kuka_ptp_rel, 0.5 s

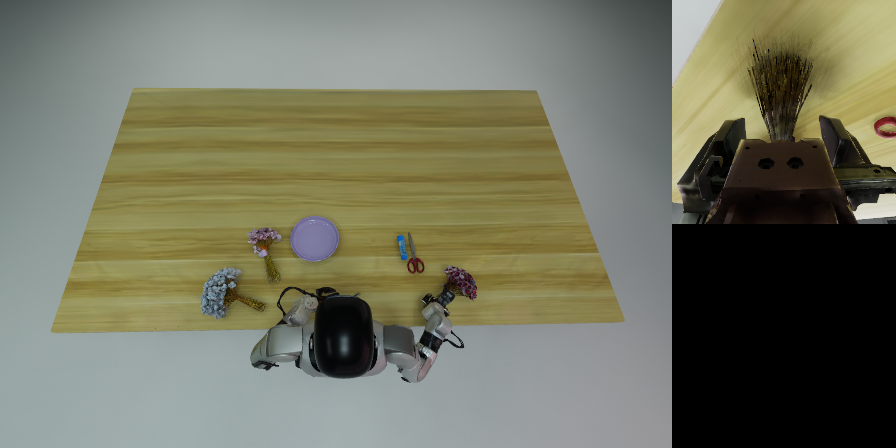R joints 18 -20 -35 -13 60 63 -35, 149 -352 47, 35 -38 -86, 74 68 0, 59. L joints 7 29 -40 -21 17 36 -43, 147 7 35, 16 -64 -76, 97 26 -1, 80. Camera -35 16 1167, 40 0 -92, 0 -100 0

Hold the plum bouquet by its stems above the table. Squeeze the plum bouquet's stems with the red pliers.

R: PTP_REL {A1 0.10, A2 0.37, A3 2.38, A4 2.85, A5 -3.37, A6 -3.63, A7 3.00}
R: GRIP(58.0)
L: PTP_REL {A1 -0.07, A2 -0.33, A3 0.26, A4 3.67, A5 -0.33, A6 -3.36, A7 0.82}
